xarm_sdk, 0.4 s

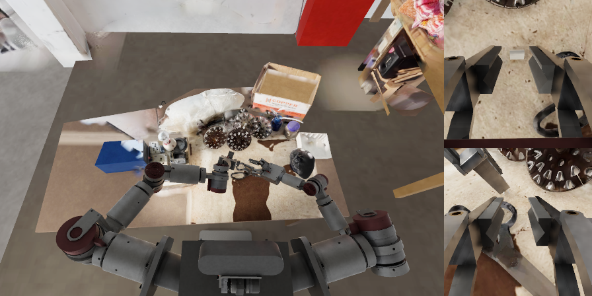R 428 -113 59, 52 66 -54, 79 -62 0, 27. L 459 -20 35, 44 -17 -88, -33 -94 1, 30. Camera -2 38 1191, 42 0 -91, 0 -100 1
right.set_servo_cartesian([427.6, -113.4, 59.3, 179.9, -57.6, 51.9])
right.set_gripper_position(273)
left.set_servo_cartesian([459.0, -20.1, 34.8, 179.4, -28.3, -19.2])
left.set_gripper_position(304)

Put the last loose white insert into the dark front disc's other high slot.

right.set_servo_cartesian([427.6, -113.4, 59.3, 180.0, -57.6, 51.9])
right.set_gripper_position(282)
left.set_servo_cartesian([460.0, -23.3, 32.9, 179.6, -26.3, -18.0])
left.set_gripper_position(310)
